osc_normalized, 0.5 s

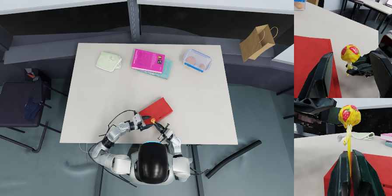R 228 -31 102, 61 76 24, 78 -63 -1, 3. L 237 0 151, 30 -94 -15, -91 -33 25, 45. Camera 57 32 1079, 33 -1 -94, 2 -100 1

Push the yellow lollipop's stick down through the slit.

[0.000, 0.000, 0.000, 0.000, 0.000, 0.000, 1.00, 0.027, -0.087, -0.017, 0.001, 0.005, -0.005, -0.11]
